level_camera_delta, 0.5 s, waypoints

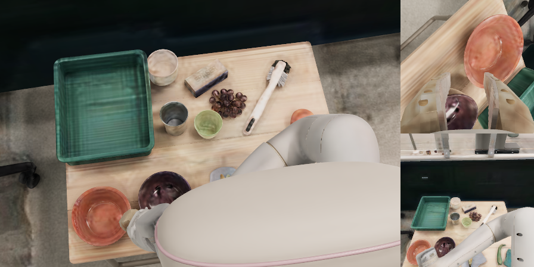R -174 1264 272, -42 88 24, -77 -48 42, 54. Camera 1362, 0 92 39, 100 0 0

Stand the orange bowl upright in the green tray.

R492513497500501500502
